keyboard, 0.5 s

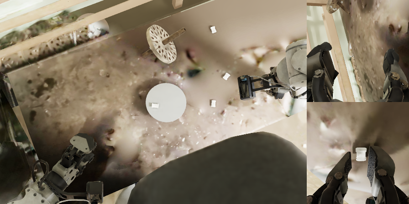R 362 968 231, 0 100 0, -10 0 100, 24. L -171 854 41, 55 43 72, -9 89 -46, 74. Camera 981, 0 98 19, 100 0 0

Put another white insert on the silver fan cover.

R> a2 r27 s1 x24
